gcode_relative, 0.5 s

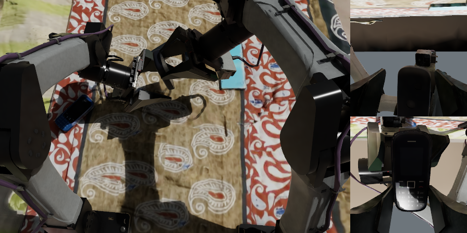R 346 59 184, -24 74 -64, -96 -30 1, 52. L 338 63 113, -1 -87 -49, 100 -1 1, 77. Camera 57 -2 646, 35 6 -94, 8 -100 -4

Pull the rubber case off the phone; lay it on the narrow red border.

T1 G91 G1 X-0.3 Y-0.1 Z1.2 A0.1 B-0.2 C-0.2 S10.6
T2 G91 G1 X0.1 Y-8.9 Z1.6 A0.0 B-0.1 C0.3 S78.1
